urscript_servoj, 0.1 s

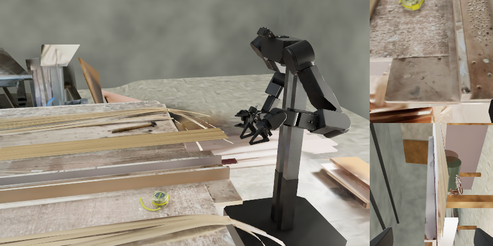R joints 41 24 14 -74 -106 61 4, 236 -259 25, 96 28 0, 0 0 -100, 62. L joints -20 -31 28 115 32 -10 -48, 449 439 203, 84 9 -54, 2 -99 -14, 99. Torso joints 0. Base. Camera 1017 1791 803, -20 -92 -34, -98 22 0
servoj([0.7179, 0.4110, 0.2434, -1.2888, -1.8550, 1.0621, 0.0734]) # right
rq_move(96) # right
servoj([-0.3515, -0.5349, 0.4908, 2.0037, 0.5528, -0.1750, -0.8305]) # left
rq_move(2) # left
set_torso([0.000])
set_base([0.000, 0.000, 0.0000])

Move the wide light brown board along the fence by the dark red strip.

rq_move(97) # right
set_base([0.008, 0.005, -0.0052])
